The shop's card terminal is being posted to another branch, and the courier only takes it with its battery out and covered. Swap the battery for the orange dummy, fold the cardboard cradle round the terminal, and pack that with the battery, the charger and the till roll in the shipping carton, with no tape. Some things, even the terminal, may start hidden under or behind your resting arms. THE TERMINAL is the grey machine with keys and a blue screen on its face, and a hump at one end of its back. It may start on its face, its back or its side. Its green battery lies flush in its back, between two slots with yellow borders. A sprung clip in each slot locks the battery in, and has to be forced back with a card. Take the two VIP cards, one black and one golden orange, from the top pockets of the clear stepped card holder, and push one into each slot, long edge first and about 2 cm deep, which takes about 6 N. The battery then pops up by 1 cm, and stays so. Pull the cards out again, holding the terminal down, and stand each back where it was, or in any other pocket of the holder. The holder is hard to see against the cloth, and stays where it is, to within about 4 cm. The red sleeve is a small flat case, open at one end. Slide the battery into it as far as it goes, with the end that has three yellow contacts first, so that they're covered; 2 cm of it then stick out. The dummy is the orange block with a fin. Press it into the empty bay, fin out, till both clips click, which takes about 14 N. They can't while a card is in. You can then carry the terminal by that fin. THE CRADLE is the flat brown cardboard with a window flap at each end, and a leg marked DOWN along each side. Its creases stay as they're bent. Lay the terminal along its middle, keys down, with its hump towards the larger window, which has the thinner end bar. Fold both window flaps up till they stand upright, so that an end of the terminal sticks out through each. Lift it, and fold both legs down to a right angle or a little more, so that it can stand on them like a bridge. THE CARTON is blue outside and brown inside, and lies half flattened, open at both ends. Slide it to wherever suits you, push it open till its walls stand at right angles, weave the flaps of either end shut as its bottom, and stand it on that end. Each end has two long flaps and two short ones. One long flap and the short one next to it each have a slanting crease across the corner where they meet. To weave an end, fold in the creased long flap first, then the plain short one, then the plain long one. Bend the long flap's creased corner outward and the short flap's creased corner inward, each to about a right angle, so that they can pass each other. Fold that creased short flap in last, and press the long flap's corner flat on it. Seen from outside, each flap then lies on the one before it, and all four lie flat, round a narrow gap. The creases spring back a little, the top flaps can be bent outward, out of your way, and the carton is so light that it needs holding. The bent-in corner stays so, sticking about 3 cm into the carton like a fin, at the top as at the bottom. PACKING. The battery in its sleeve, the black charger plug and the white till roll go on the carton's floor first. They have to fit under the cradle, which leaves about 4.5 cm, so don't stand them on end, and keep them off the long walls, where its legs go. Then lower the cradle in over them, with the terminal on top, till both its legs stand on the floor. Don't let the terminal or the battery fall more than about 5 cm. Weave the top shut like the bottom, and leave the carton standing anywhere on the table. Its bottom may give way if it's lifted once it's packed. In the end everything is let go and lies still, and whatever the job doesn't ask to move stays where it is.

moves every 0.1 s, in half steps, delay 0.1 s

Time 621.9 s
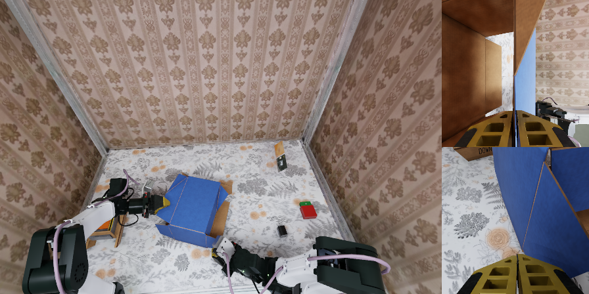C547 R490704309424544547552499585000 L447684345593530522532406493003

R508488526502492505500
R507488528502494505500
R498486529502494505500
R491488531503494503500
R482490532501492503500
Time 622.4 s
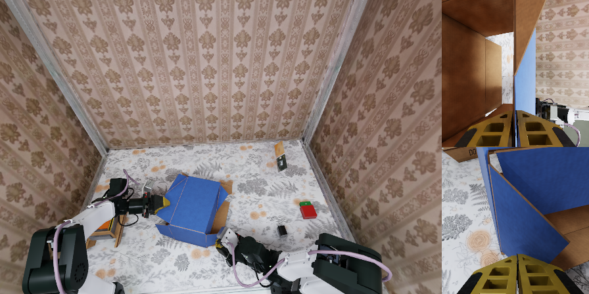C547 R494705316423544547552500585000 L447684345593530522532406493003

R475486536502492505500
R461474537504494508500
R456470535506494508500
R451468531506494508500
R449470529506496508500
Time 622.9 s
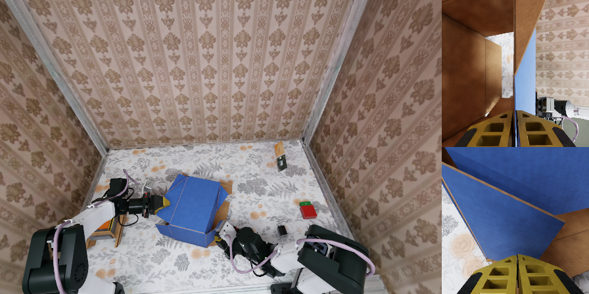C547 R492706322424546545551500586000 L447684345593530522532406493003

R458472523506496508500
R467472516506496508500
R473472511504496508500
R475472510503498510500
R490470505503498510500
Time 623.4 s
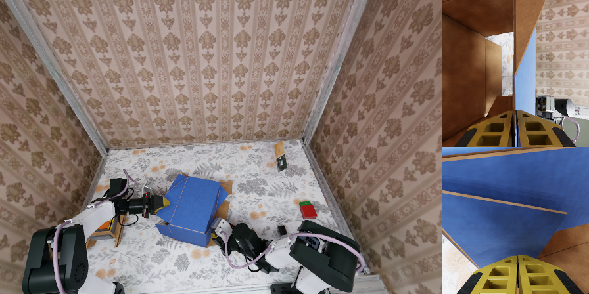C547 R489706324423546545550499586000 L447684345593530522532406493003

R506468500504498508500
R520466497504498508500
R531468490504498508500
R544492507501494503500
R555514526499490497500
R548520532499488497500
